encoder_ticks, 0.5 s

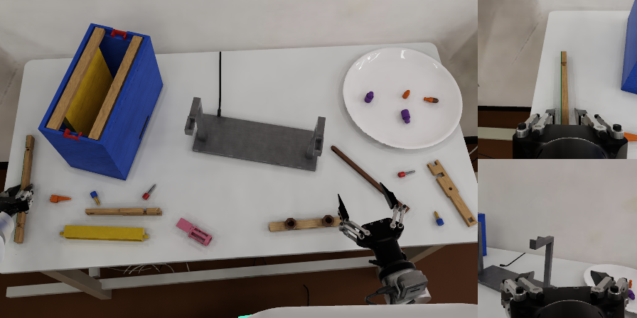R joints -99 73 36 117 12 1 -8, 426 -230 193, 96 21 -19, 23 -97 9, 90. L joints 64 -40 -21 -73 -47 23 7, 515 548 14, 71 4 -71, 6 -100 0, 31. Camera 108 26 1081, 40 -1 -91, -2 -100 0
927,2879,2452,3374,2185,2063,1956,90,2782,1589,1804,1212,1508,2309,2124,31

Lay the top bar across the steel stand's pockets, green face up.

927,2879,2452,3374,2185,2063,1956,90,2777,1593,1814,1217,1503,2306,2123,0
